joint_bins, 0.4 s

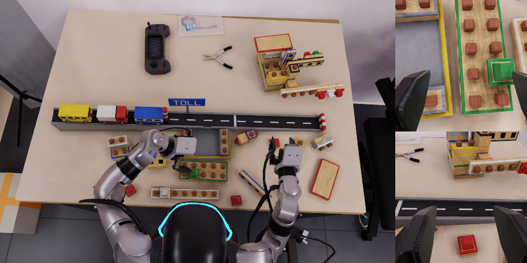R joints -21 -22 -30 -38 19 69 13, 341 -246 145, 96 1 -27, 2 -100 1, 50. L joints -66 46 -43 2 -20 39 -71, 284 28 85, -9 -64 -76, -100 7 5, 74. Camera 49 -6 985, 34 2 -94, 6 -100 0

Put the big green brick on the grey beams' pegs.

128 128 128 128 128 128 128 161 142 126 134 94 124 154 155 231
